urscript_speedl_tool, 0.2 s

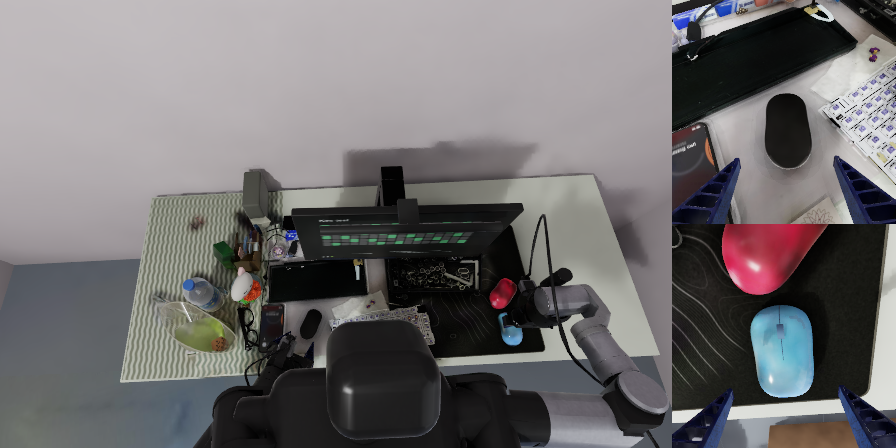R 540 1195 175, -1 100 0, 100 1 0, 84. L -133 1184 134, 33 58 74, 91 0 -41, 76. Camera 1268, -2 92 40, 100 2 0

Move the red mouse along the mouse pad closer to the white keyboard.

speedl(in_tool([0.103, -0.006, -0.028, 0.00, 0.00, 0.73]), a=5) # right
rq_move(45) # right
speedl(in_tool([0.000, 0.000, 0.000, 0.00, 0.00, 0.00]), a=5) # left
rq_move(64) # left
